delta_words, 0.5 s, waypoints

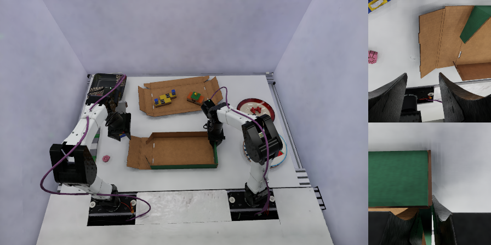R 155 931 424, 2 100 -2, 100 -2 2, 8. L -268 829 418, 12 99 11, 99 -13 6, 46. Camera 953, 0 86 51, 100 -1 0

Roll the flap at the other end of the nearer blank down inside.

R tipaway 0 close 8 L left 34 down 41 near 13 cw 3 tipright 4 open 1
